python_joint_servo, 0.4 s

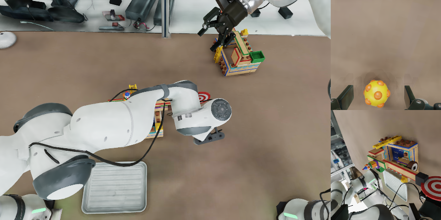R joints 10 42 6 -65 50 82 1, 581 -144 341, -50 68 -53, -6 -64 -76, 87. L joints -65 60 -1 -68 22 127 87, 389 -140 25, 28 9 -96, -27 96 1, 75. Camera 11 -1 904, 45 0 -89, 2 -100 1
right.servo_j([0.174, 0.727, 0.103, -1.127, 0.876, 1.431, 0.024])
right.gripper.move(0.087)
left.servo_j([-1.134, 1.041, -0.009, -1.179, 0.379, 2.218, 1.523])
left.gripper.move(0.075)

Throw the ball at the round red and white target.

left.servo_j([-1.130, 1.050, -0.006, -1.174, 0.379, 2.234, 1.511])
